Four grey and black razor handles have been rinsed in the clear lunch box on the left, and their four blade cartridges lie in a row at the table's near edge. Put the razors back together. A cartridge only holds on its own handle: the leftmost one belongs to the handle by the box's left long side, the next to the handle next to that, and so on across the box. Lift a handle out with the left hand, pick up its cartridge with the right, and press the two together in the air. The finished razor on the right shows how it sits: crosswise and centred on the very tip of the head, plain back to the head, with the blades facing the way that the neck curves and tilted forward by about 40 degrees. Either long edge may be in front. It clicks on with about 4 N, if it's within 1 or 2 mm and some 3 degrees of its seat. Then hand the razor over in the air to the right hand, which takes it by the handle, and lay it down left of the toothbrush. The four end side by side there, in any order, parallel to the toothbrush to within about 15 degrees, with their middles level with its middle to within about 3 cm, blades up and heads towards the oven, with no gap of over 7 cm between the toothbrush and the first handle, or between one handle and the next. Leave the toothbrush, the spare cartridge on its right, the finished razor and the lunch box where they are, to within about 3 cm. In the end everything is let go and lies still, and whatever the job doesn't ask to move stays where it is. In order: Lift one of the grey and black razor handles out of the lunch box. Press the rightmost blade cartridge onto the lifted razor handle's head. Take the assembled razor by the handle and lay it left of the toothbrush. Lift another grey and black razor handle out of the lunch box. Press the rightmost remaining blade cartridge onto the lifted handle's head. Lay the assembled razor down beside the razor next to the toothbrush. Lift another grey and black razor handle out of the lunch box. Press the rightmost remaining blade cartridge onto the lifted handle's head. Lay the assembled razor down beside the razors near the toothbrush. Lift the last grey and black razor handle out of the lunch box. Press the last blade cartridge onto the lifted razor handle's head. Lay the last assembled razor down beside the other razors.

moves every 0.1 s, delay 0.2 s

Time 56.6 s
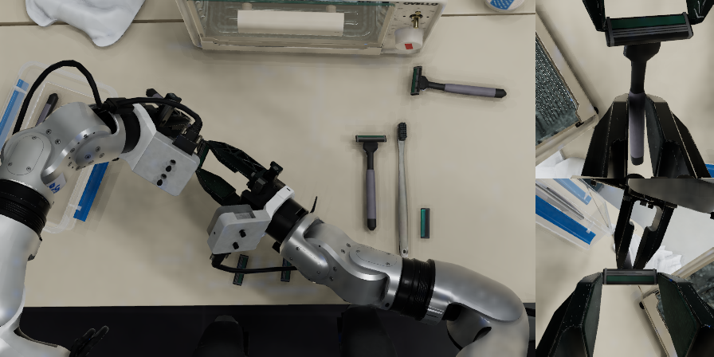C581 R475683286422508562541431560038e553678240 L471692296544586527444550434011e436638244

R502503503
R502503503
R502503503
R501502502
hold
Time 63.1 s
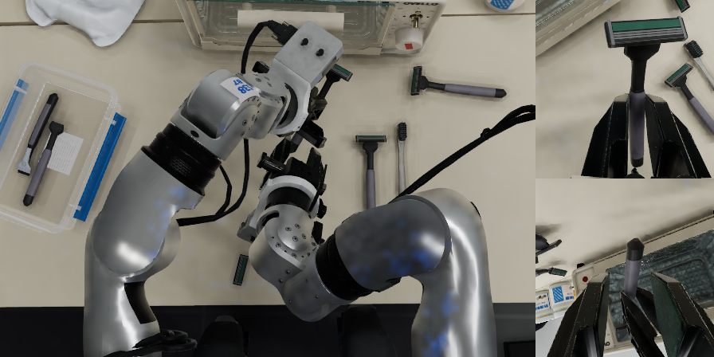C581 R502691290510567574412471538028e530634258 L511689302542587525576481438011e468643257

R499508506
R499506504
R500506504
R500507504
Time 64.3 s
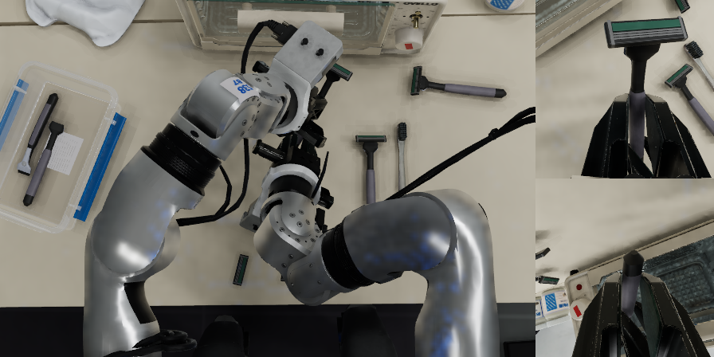C581 R502694293508567574412470537012e531637258 L511689302542587525576481438011e468643257

R499502499
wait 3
L500499499500501500517
L501499500500501500517
L501499500500501500513
R500497501
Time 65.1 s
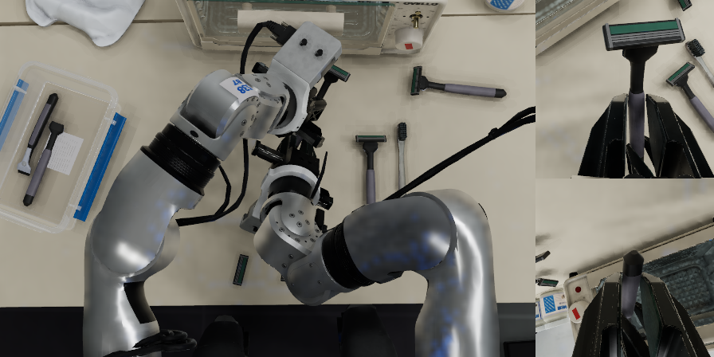C581 R502695293507568573411471536012e531637258 L511689301543587524576481437018e468643257

R500497501
R500497501
R500498501
R498503500499503498490 L494495498497501498500
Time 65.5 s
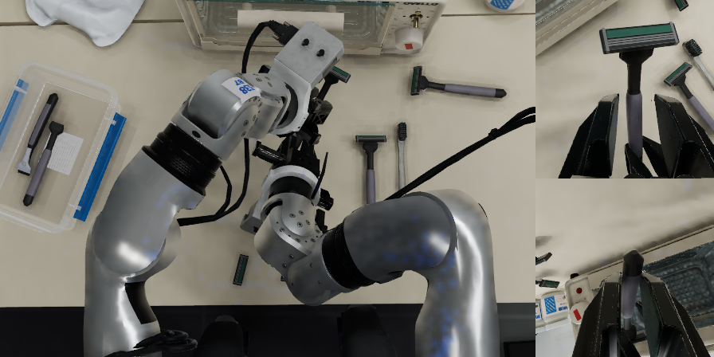C581 R502695293508568573412471536012e531637258 L511689301543587524575481437026e468642257

R496509500497506497490 L489491496494503497500
R498508498494503497490 L476494501496502499500
R502506496492499498490 L465500507500500502500
R503504493491494499490 L460502511502499503500
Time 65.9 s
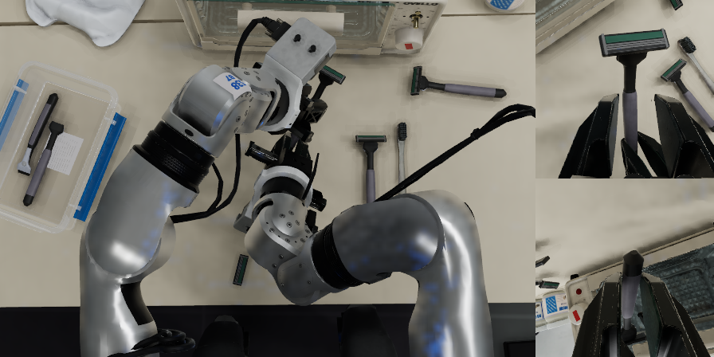C581 R500696293510569572412473539012e529638258 L508686301546587521573477436026e466641257

R500502491491492500490 L463504508502499504500
R499501489491490501490 L461505508501498505500
R499500488491489501490 L460504507501497505500
R500500487491489501490 L459504505500496505493
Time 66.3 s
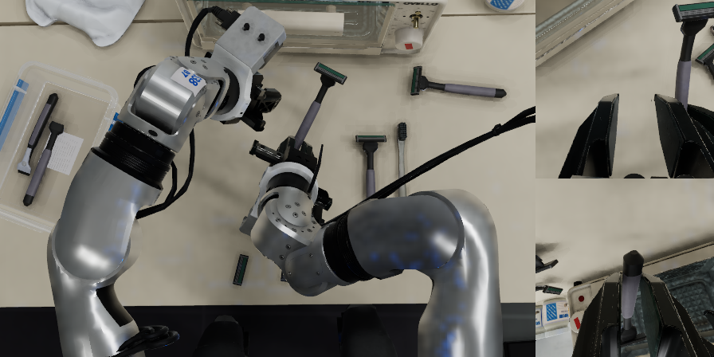C581 R502696291508575566410477537012e533636258 L494686304542588523576480438026e459639256

R499500486491489501490 L459503502500496505493
R499500486492490501490 L460503501500496505495
R501502486492491501490 L460504499499496505500
R502504486492491502490 L459506498498495505500
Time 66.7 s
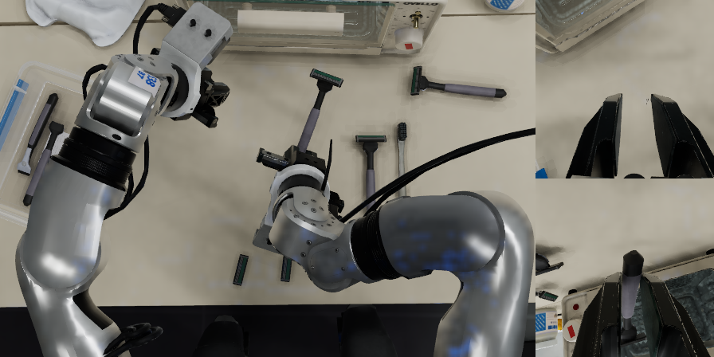C581 R503696288500581559407479528012e539633257 L479686306536590526580485442020e453638254

R503504486491491502490 L459507498498495505500
R503504486492491502490 L459507496498495505500
R503504486492491501490 L458508494498495505500
R504505486492491501490 L457508493498494505500
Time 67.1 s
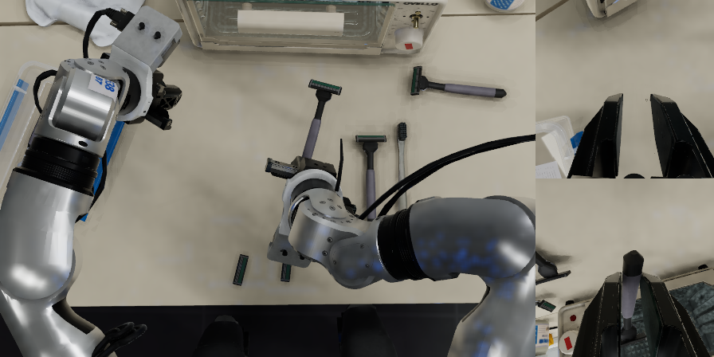C581 R504696284492585552405478522012e545631256 L465687305529592527584488447020e448638252

R505505486492491502490 L459507491497495505500
R506505486492491502490 L459506490497495505500
R505504486493491502490 L459506489497495505500e487506492
R506504485493492502490 L459505487497495505500e486506491
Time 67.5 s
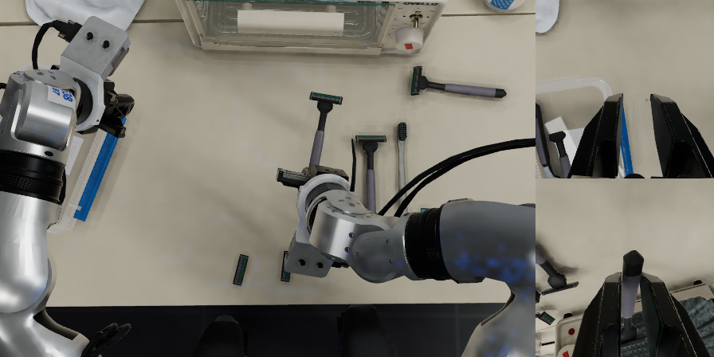C581 R506697280486589543404478515012e551629254 L450688303523594526588492454020e442638249

R506504485493492502490 L459503486498495504500
R507505485493492502490 L461501486498495504500
R507506484493493502490 L462503484497495504500
R508506484493494502490 L463504482496496505500
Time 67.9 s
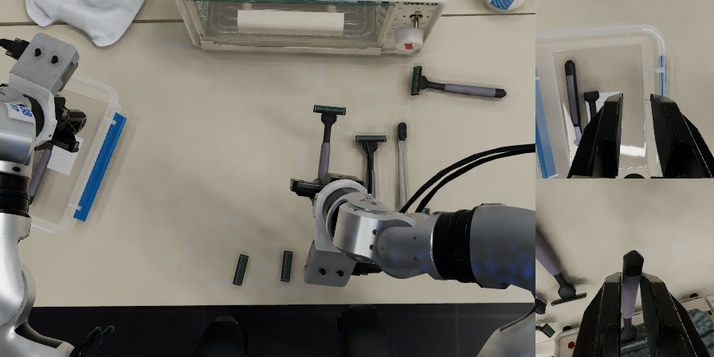C581 R509698276480591535403476509012e556628251 L436689298517595525592495460020e437639245

R507506483493494502490 L464504482497496504500
R505506486494495501490 L473504485497497504500
R502513489495497501490 L485504492498498502500
R501518493497498500490 L493504496
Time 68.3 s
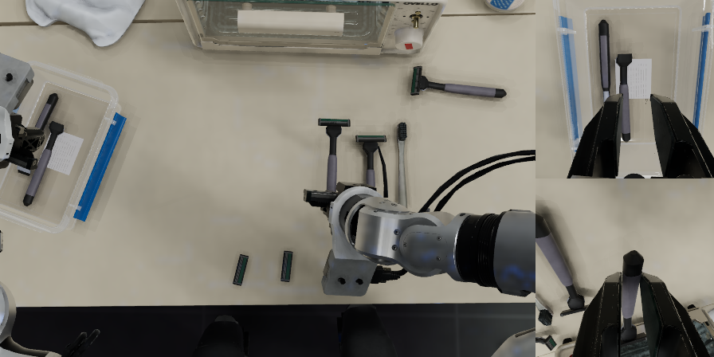C581 R512698272476593529404474504012e560628249 L424689292512596524594497465020e434638241

R501519496 L496504498
R501515500 L497504497
R501513499 L497504497
R501510499 L498504497
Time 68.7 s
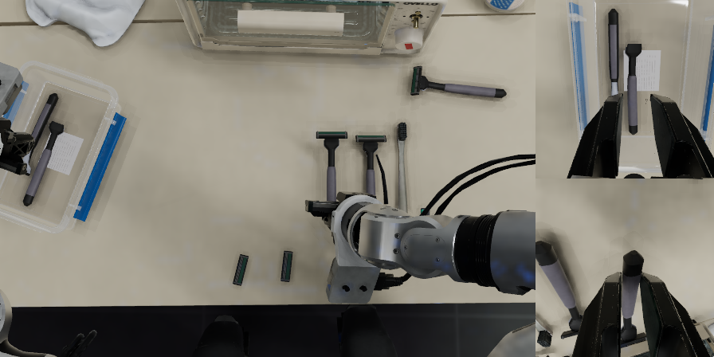C581 R512703270475593525404473502012e560631250 L422689291511597524594498466020e433638241

R501509499 L498503498
R501509498 L498502499
R501511497
R500508498
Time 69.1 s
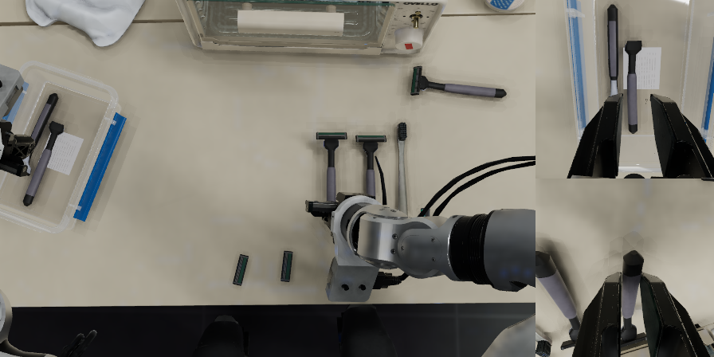C581 R512706270475593526404473502012e559633251 L421690291511597523594498466020e433639241

R500506498
R501505498
R501504497
R501504497
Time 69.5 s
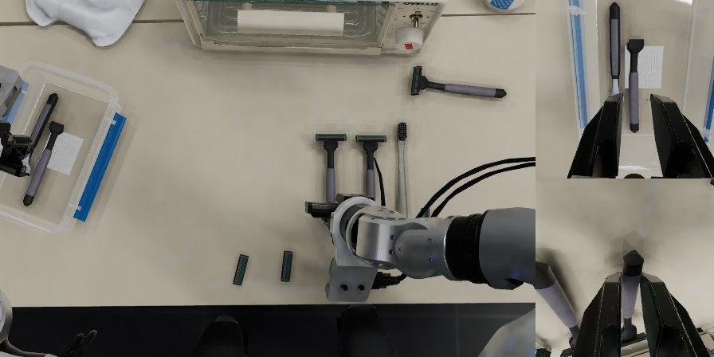C581 R512708270475593526404473502012e558634252 L421690291510597523594498466020e433639241

R500503497
R501503497
R501503497
R500502498
R500502498
R500501499
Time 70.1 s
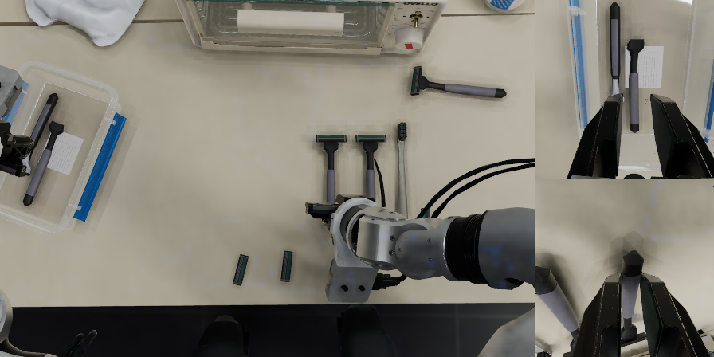C581 R512709270475593526404473502012e558635252 L421690291510597523594498466020e433639241

hold
hold
hold
R500500500500500500515
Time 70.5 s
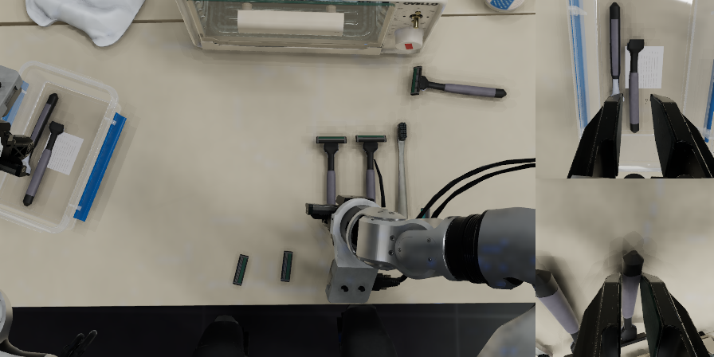C581 R512709270475594525404474503012e558635252 L421690291510597523594498466020e433639241

R500500500500500500515
R500500500500500500511
hold
hold
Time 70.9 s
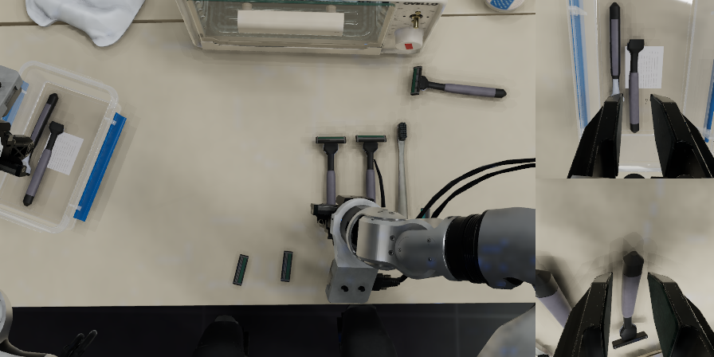C581 R512709270475594525404474502024e558635252 L421690291510597523594498466020e433639241

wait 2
R503490496
R505479493499500500500
R497474493500492498500
R487475494500484495500
R482485496501479494522
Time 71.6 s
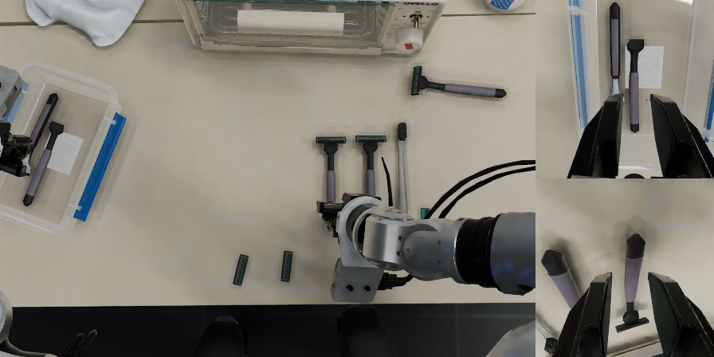C581 R513705270475593526403474502025e560632250 L421690291510597523594498466020e433639241

R483494497501478494522
R484500497502478495512
R485499498503478495500
R486499497503478496500
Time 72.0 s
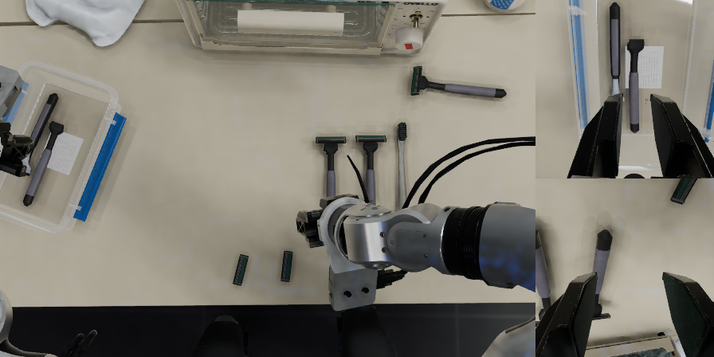C581 R508700267476595520404480479046e556628251 L421690291510597523594498466020e433639241

R487499496503478495500
R489499496503478495500
R489499495502478495500
R491499495502478495500
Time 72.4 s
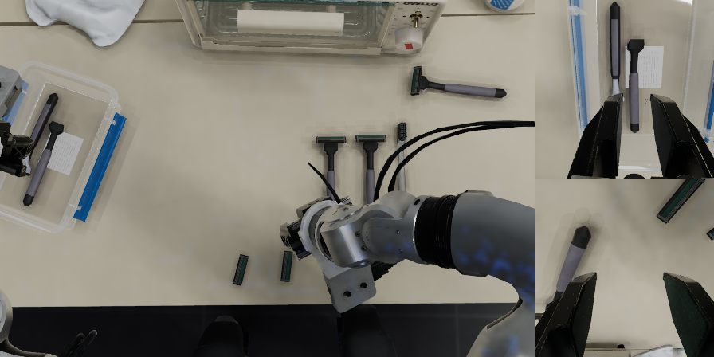C581 R504701264476596515413486453047e551627253 L421690291510597523594498466020e433639241

R492499494502478495500
R494499493502478495500
R495499493502478495500
R496498493502478495500 L500506499497499501500
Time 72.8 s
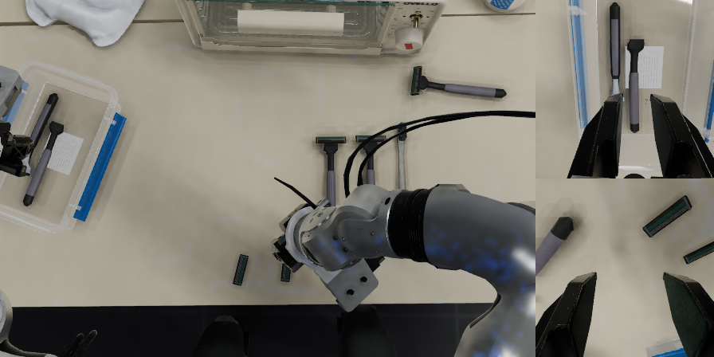C581 R501701261478597511426490434047e546627255 L421690291510597523594498466020e433639241

R497498493501479494500 L500513499494498502500
R498498492501479494500 L499522499495497502500
R499499493501481495500 L496524499498497502500
R500498496501486496500 L498518500
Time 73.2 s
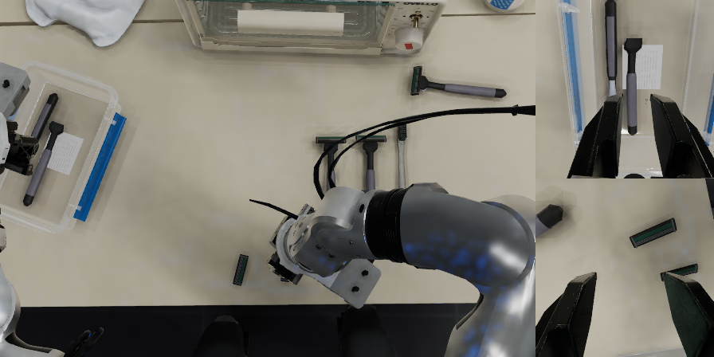C581 R500701257482598505448495415047e541626255 L422693291509598518594498467020e435640243

R500499497501487496500 L502513503
R500499497501487497500 L502512503
R501499497501488497500 L502512502
R501499499502491498500 L501508502
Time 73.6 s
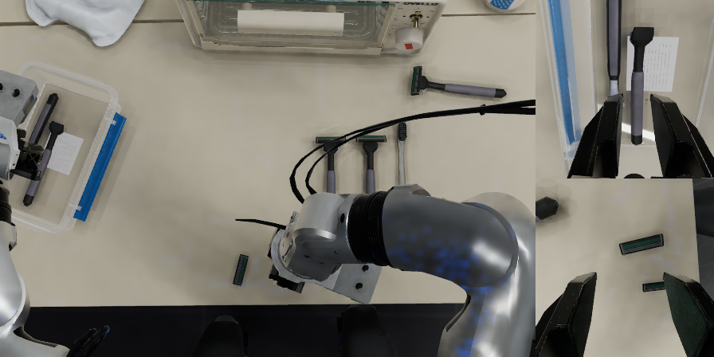C581 R501701254487599502465497406047e538625255 L420701290506598516595499468020e435644244

R500501497501491498500 L501504502
R500504496501490498500 L502501502
R501506496500490498500 L501499501
R502507496500490498500
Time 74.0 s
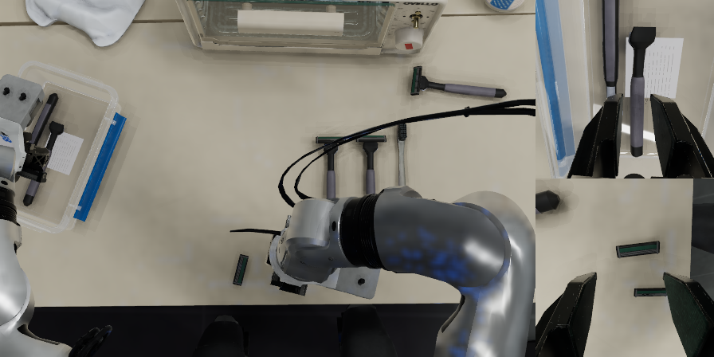C581 R501702254489599501476498403047e536625255 L421704290506598517595499468020e435646244

R501506496500491498500
R500503498500494498500
hold
hold
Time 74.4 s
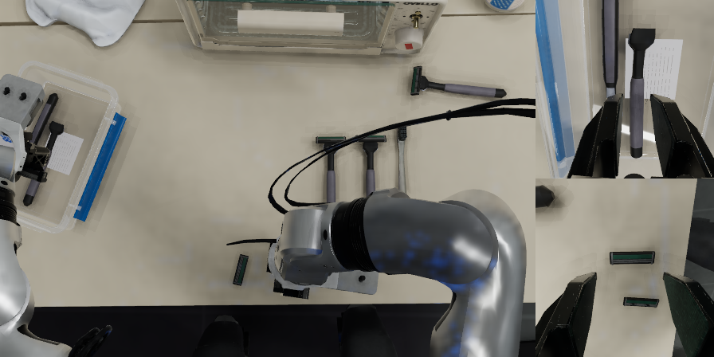C581 R502704252491600500487499401047e535627256 L421704290507598517595499468020e435646244

hold
hold
R499506501501500501500 L501503501
R498511500502501501500 L501506501
R497513500 L501508501
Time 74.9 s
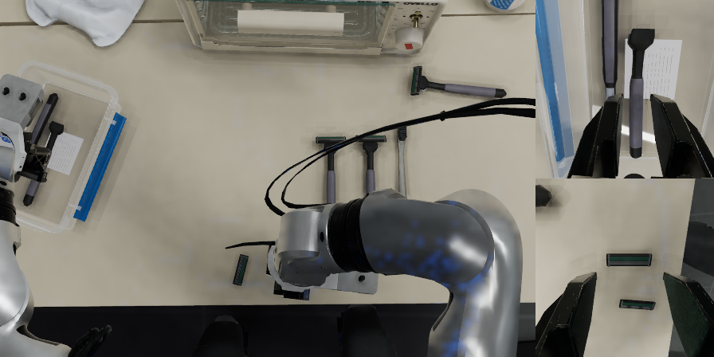C581 R502704252492600499488498401047e534627256 L421704290507598517595499468020e435646244

R498510501 L501506501
R499508502 L501506501
R500508502 L500507501
R500508502 L500508501
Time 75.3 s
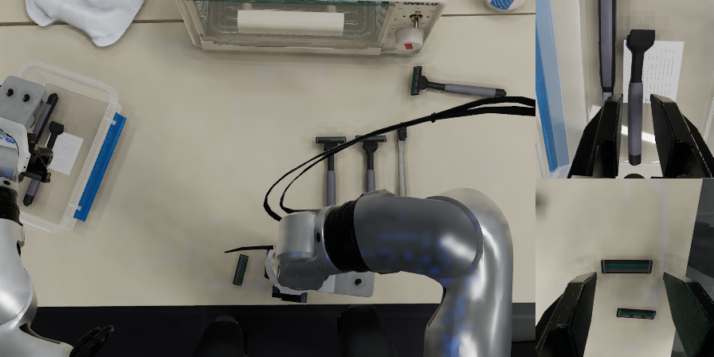C581 R501708251492600500488499401047e533630257 L421706290507598517595499469020e435647244

R501507501 L500508501
R503506500 L500509500
R503505500 L500507500
R502503499 L500504501
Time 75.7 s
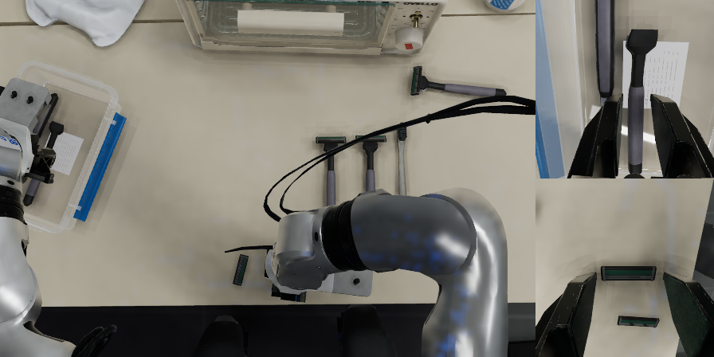C581 R501710251492600500488499401047e533632257 L421708290507598517595499469020e436649245

R502502500
R502502500
R502502500
R502502499
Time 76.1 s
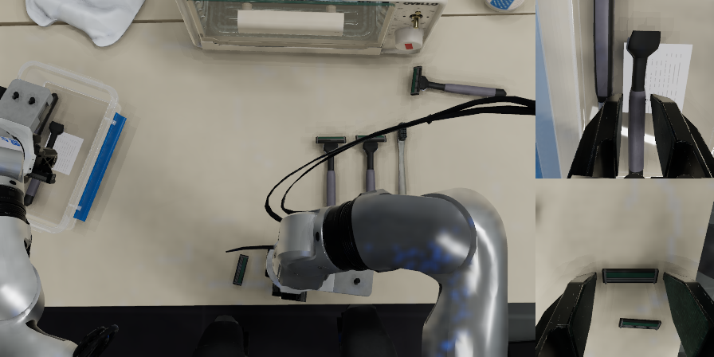C581 R501711252491600501488500401047e533632258 L421709291507598518595499469020e436649245

R502502499
R502502499
R502502500
R502503499 L500501499500501499481
R502503499 L500501499500501499481
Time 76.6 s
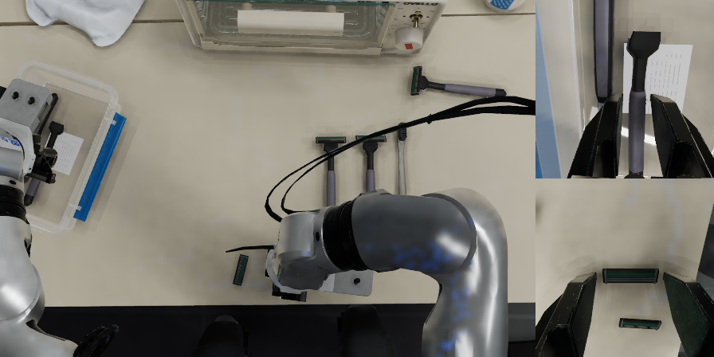C581 R501711252491600501488500401047e533632258 L421709291507598518595499469020e436649245

R502503499500500499460 L500501498500500500490
R502503499500500499460 L500501498499500500490
R503502498500500499463 L500501498499500500490
R503502498500500499463
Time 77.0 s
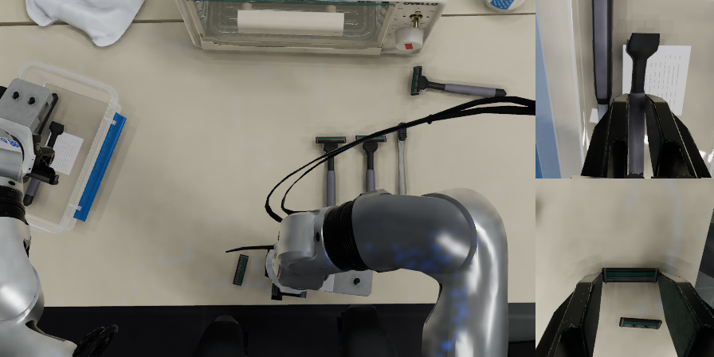C581 R501711252491600501488500401038e533632258 L421709291508598519595499468011e436649245

R502502498500500499463
R502502499
R503502499
R503502499
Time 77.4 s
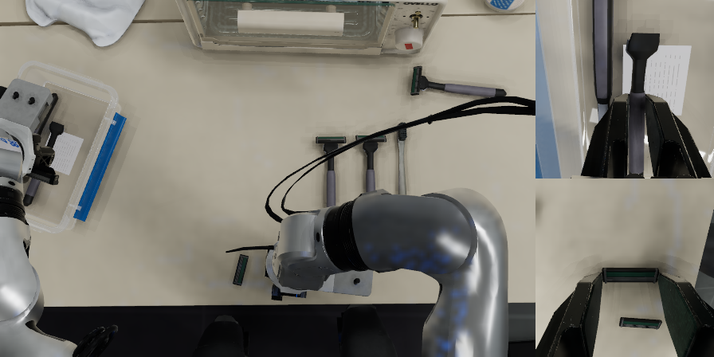C581 R501711252491600501488500401038e533632257 L421709291508598519595499468011e436649245

R502502499
R503502499
R503502499
R502502499
R502502499
R504495498 L500489499
R505488497 L501477498
R492477507502499503490 L501457501502501501491
R477469518506497507490 L501444503505503502491
R468471524507497510490 L512454502506510500491
R467474525508497511490 L522469502506515499491
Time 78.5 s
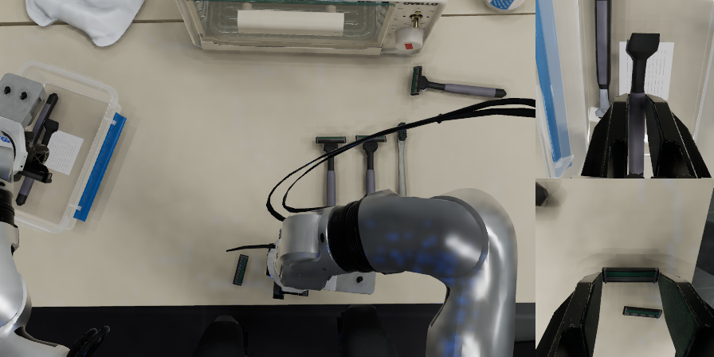C581 R500706253489599504489503401038e534629257 L422700290509598519595498467011e434644243

R477483517506498508490 L521484503504513499491
R480485513505497507490 L525488504505515498491
R480486512505497508490 L530489503507518497491
R478483515506496509490 L536488501509523496491
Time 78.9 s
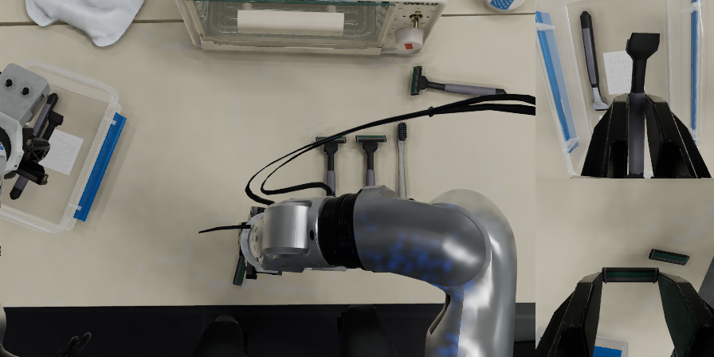C581 R491699260479597510491508401038e533626256 L428691290512597520589498455011e432638238

R478481515507496510490 L539488501509525495491
R480480515507495510490 L538488498509525495491
R482479514507494510490 L537488497509525495491
R483478514508493509490 L535487495509524495491
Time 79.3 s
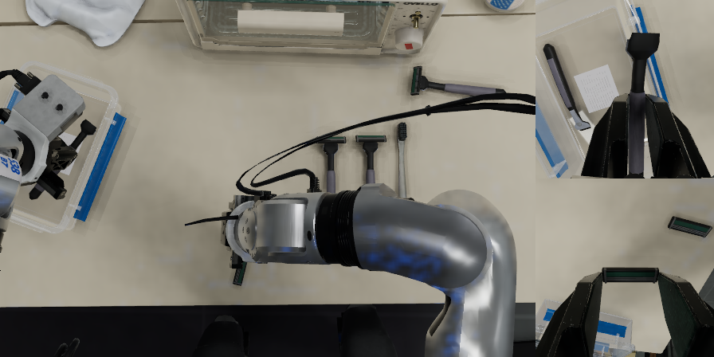C581 R485696263471595513494512401038e532625255 L436690288519596521578498437011e430637235

R484478513508492509490 L534487494509525496491
R486478511508492509490 L531488492509525496491
R488478510508491509490 L531490491509525496491
R490480507507491508490 L528493491508523497491
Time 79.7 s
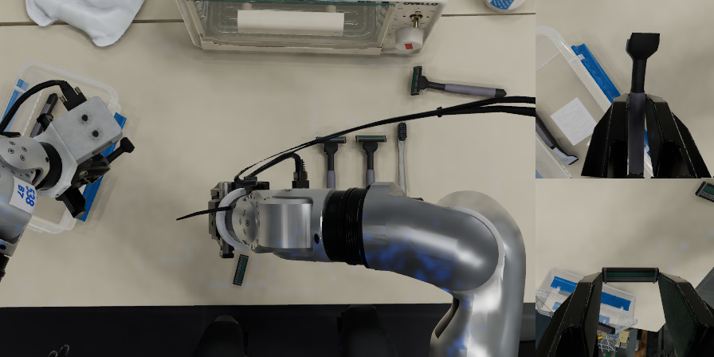C581 R480690268460590517501519402038e534624255 L448689283531593519555499416011e428637231

R491484505506491506490 L524496492507520497491
R493486504505492505490 L519496494507517498491
R494489503504495504490 L513495498506511498491
R495490502503496504490 L511496499505509498491
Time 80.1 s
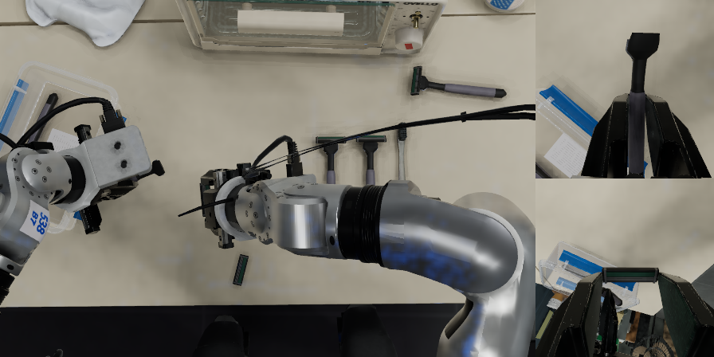C581 R478685270451585518508525404038e537623254 L457689279538591515532502405011e426637229

R495491501503496503490 L509497499505508498491
R495491502503496503490 L508497498505508499491
R495491502503496503490 L508496499505508499491
R496491502503496503490 L509496499505508499491
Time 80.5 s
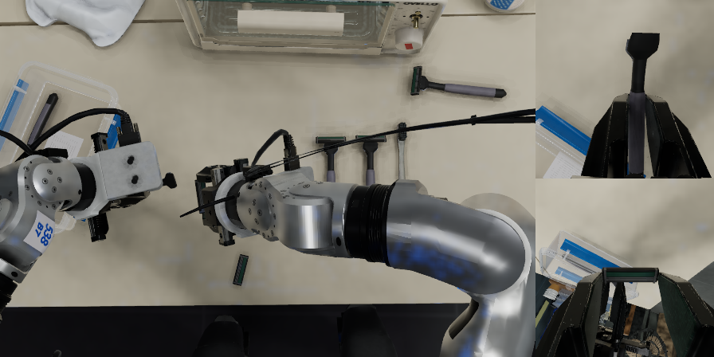C581 R477683271448584518512528405038e538623254 L460690276541590512522503403011e426637228

R496491502503496503490 L508496499505508498491
R496492501502497503490 L507496500505507498491
R496493501502498502490 L505495502504504499491
R497494501 L504494503504502499491
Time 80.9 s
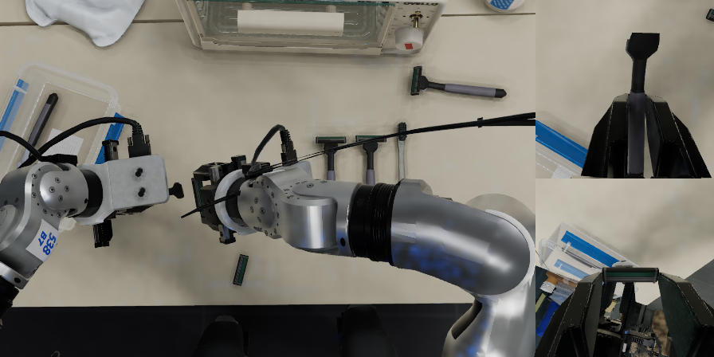C581 R476682271446582518514530406038e539623254 L462691274543590510515504401011e426638228

R497495501 L503494504503501499491
R497495500 L502494505503501499491
R497495501 L502494505503501499491
R498496500 L502494505503501499491
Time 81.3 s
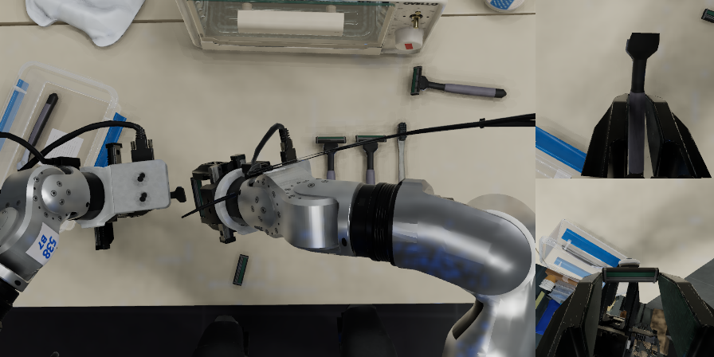C581 R476682271445582518515531406038e539623254 L463691273543590510512505401011e426638227

R499497501 L502495505503501500491
R499498501 L501496504
L501497503
L501498501
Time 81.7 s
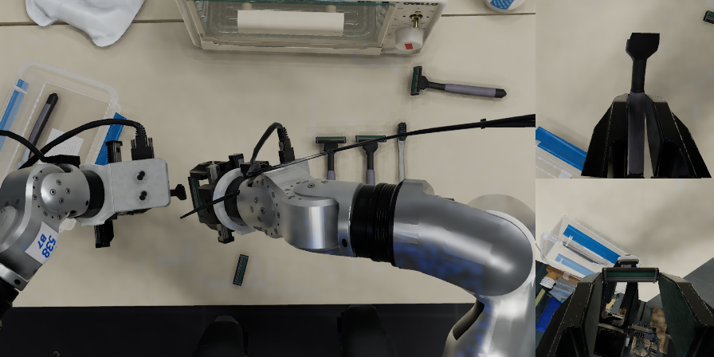C581 R476681272444581518515531406038e539622254 L463690274544589511511507401011e426638227

hold
hold
hold
hold
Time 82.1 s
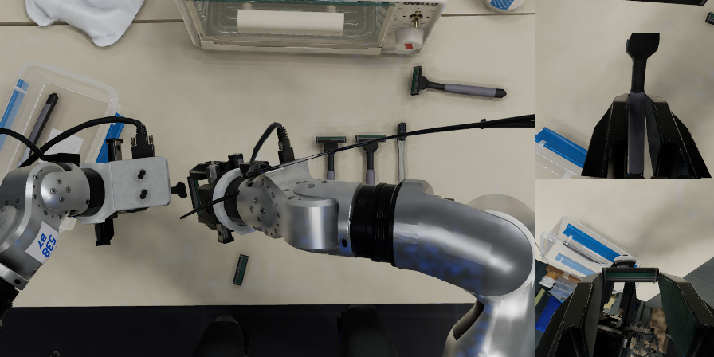C581 R476681271444581518516532406038e539622254 L463690275544589512511508401011e426637227

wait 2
R497500500
R494500500501499500490
R494501500
R497502501
R498503502
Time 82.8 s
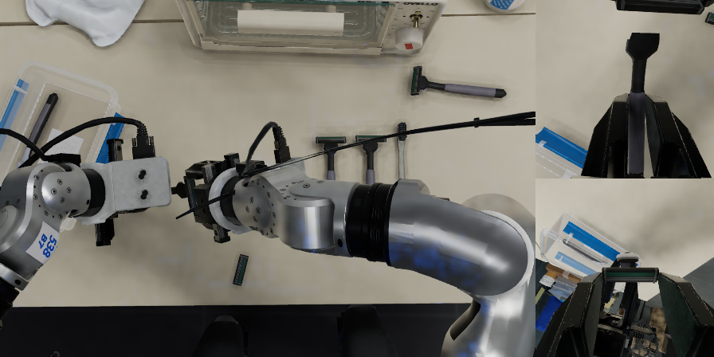C581 R475681272444581518516532407038e538623254 L463690275544589512511508401011e426637227

R499503501
R500504501e496497499
R501503500e497497499
R501503500
